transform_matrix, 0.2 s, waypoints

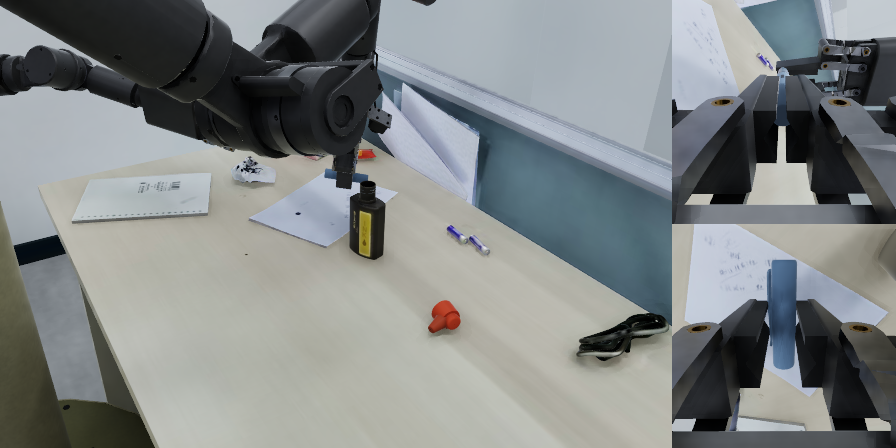R 531 -59 91, 13 31 -94, -61 -73 -32, 16. L 455 68 119, 62 -76 -19, -15 -35 92, 4. Camera 64 -815 511, 44 75 -50, 86 -51 0
right matrix: 0.784 -0.608 0.126 0.531 -0.614 -0.725 0.312 -0.059 -0.098 -0.322 -0.942 0.091; gripper: 0.016
left matrix: 0.770 -0.147 0.621 0.455 0.546 -0.352 -0.760 0.068 0.331 0.924 -0.191 0.119; gripper: 0.004

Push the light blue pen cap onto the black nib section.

right matrix: 0.633 -0.759 0.150 0.553 -0.752 -0.559 0.350 -0.056 -0.182 -0.334 -0.925 0.096; gripper: 0.000
left matrix: 0.769 -0.153 0.621 0.455 0.543 -0.355 -0.761 0.068 0.337 0.922 -0.190 0.119; gripper: 0.000
